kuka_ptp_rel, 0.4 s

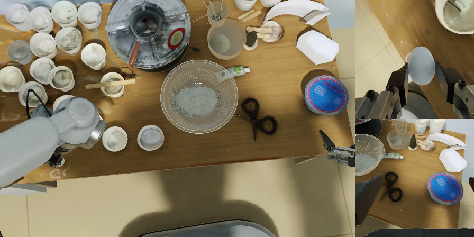R joints -116 76 74 133 19 -29 -41, 296 -342 270, 77 20 -60, 27 -96 2, 100. L joints -2 -39 75 -98 -151 -25 -80, 325 343 67, -14 37 -92, 80 -50 -32, 32. Camera 149 41 1237, 20 -3 -98, -13 -99 0

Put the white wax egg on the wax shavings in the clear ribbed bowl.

L: PTP_REL {A1 -3.89, A2 -0.01, A3 -1.26, A4 -3.25, A5 -0.99, A6 -0.53, A7 -5.04}
L: GRIP(19.8)
